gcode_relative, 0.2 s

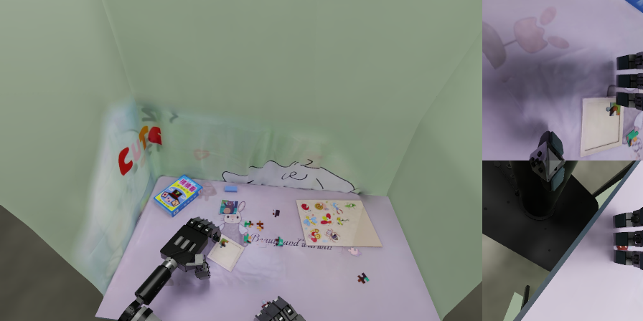R 105 -107 21, -18 1 -98, -98 6 18, 109, tips -112 -43 143, -155 -166 129, -129 -185 126, -104 -207 122. L 372 125 35, -19 -3 -98, 96 19 -19, 114, tips -109 42 144, -160 173 128, -134 194 125, -108 213 119. Base. Camera 44 0 885, 71 0 -71, 0 -100 1

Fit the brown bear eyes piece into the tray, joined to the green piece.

T1 G91 G1 X2.7 Y1.1 Z-0.6 A-0.1 B0.1 C0.0 S108.7
T1 M100 (index) 0.3 0.7 -1.6
T1 M100 (middle) 0.2 0.5 -1.1
T1 M100 (ring) 0.4 0.8 -1.6
